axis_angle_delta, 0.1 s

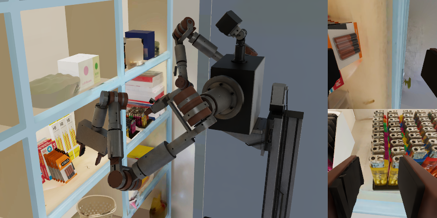R 480 -187 101, 81 7 -58, 8 -100 0, 32. L 459 439 120, 31 -2 -95, -95 3 -31, 72. Camera -332 1594 830, 35 -87 -34, -93 -37 0

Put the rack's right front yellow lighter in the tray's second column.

right position: 1.0 0.1 -0.7; rotation: 0.02 0.02 1.00 1.0; gripper: 3.1
left position: 0.0 0.0 0.0
